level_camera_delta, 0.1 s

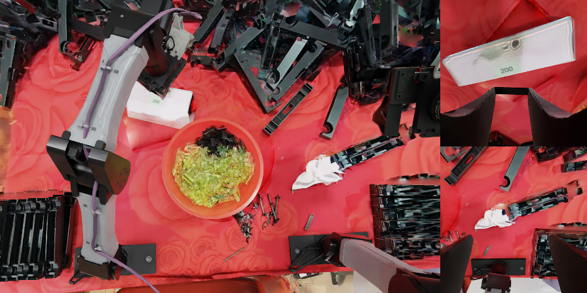R 317 467 143, -1 86 51, 100 -3 6, 87. L -158 682 270, 3 100 7, 85 1 -53, 37. Camera 784, 0 98 18, 100 0 0

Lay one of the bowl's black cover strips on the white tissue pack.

R500500500 L494517503500510499489
